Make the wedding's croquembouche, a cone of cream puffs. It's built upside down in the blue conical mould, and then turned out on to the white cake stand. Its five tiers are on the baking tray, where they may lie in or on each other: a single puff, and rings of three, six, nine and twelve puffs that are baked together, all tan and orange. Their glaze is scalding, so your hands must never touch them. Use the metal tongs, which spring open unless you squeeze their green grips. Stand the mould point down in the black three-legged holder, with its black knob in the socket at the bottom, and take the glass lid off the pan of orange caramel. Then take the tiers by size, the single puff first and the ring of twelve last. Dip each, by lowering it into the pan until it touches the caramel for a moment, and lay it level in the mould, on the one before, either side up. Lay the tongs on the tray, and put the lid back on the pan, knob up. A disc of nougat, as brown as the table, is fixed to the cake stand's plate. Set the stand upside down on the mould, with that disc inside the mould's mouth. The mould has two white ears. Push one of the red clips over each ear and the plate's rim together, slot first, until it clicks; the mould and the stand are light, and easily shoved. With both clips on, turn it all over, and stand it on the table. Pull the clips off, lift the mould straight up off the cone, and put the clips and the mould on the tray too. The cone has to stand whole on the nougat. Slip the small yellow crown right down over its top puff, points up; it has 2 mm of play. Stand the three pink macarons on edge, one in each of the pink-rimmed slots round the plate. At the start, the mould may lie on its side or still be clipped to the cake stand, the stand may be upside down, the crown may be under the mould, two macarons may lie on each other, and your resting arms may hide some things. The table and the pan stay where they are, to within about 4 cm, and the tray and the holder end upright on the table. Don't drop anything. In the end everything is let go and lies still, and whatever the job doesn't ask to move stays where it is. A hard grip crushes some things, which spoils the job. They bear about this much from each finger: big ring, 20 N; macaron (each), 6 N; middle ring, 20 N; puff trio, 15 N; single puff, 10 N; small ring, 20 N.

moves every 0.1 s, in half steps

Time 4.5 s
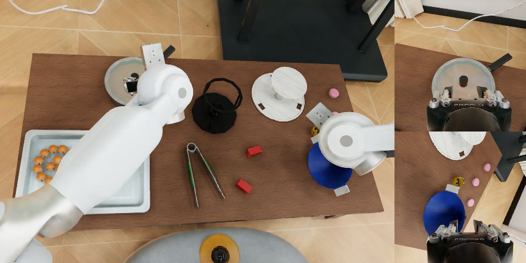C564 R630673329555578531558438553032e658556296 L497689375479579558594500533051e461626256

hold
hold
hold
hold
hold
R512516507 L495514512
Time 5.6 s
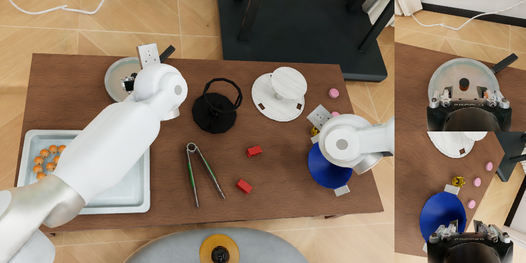C564 R635679332555578531558438553032e654554298 L495695380480579558594500533051e462624260

R512514507e471480512 L493512510
R512514503e461472517 L495512508
R513506509 L497512508
R512508507 L499510510
R508508505e467482512 L499510508
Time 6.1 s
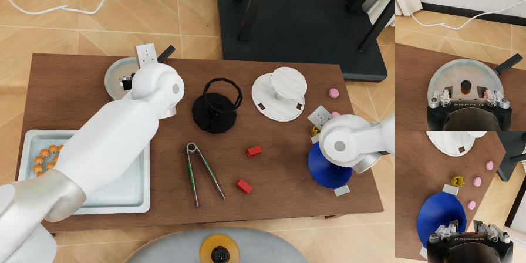C564 R637683333554578530559439553032e649551300 L494698382479579558594500533051e462623262

R504506500502500500468e467480512 L502506504500498500460e499490510
R506496506502498498468 L502502500500500500460e495490508
R504500500500500498479 L498498502500500502469
L498500500500500500488
L502498500500500500487
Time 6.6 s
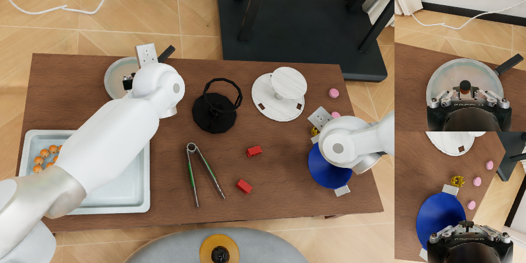C564 R637683333555578531558438552001e646549301 L494698382479579558594500534022e462621263

L502500500500500500487
hold
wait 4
R498472500 L498476500
R498444500 L494450498
R489436511506504506499 L468446498
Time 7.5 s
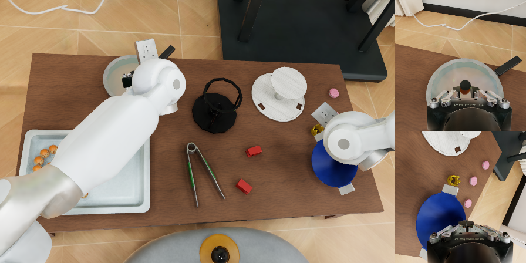C564 R637677333555577531558438552001e646544300 L493693381479579557594501534022e460620262

R481446519509508513499e493436483 L446458494
R483464517507508511499e478444492 L450478492
R482466523509508509499 L453486491
R476470524511512513499 L445492484e453472481
R470470528513512515499 L429490485e447466478
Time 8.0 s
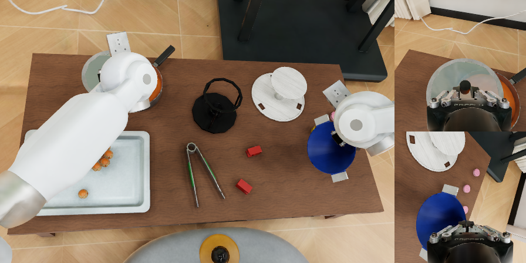C564 R632668338549580533569441541001e646535297 L478689379479579557594500534022e449616257

R470468530513514517499e503474486 L431496487
R470468532513516519499e505474486 L437502487
R471466534515512515499 L435510483
R472470530513514515499 L437520483
R470470528511514517499 L435526485
